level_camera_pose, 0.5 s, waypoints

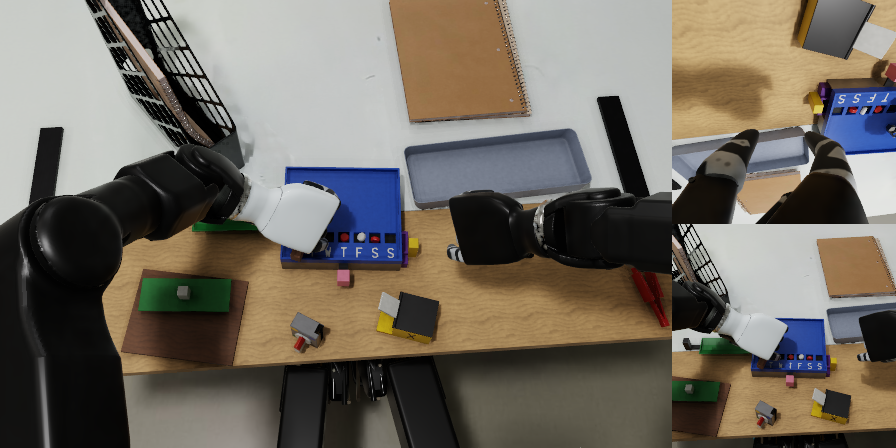R 173 767 324, -8 94 34, -100 -9 0, 38, tips 9 42 211, 14 94 203, -3 54 137, -25 64 135, -47 75 135. L -44 832 377, 9 98 18, 94 -2 -34, 14, tips 9 59 193, 17 127 184, 25 88 133, 47 95 126, 69 106 120. Camera 891, 0 91 42, 100 0 0
R543692331492594534400491500038t500500500i500500500m500500500r500500500l500500500 L489708344509598518594498466014t500500500i500500500m500500500r500500500l500500500

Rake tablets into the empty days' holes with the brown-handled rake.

R543692331492594534400491500037t500499500 L479709344508598518594498467000
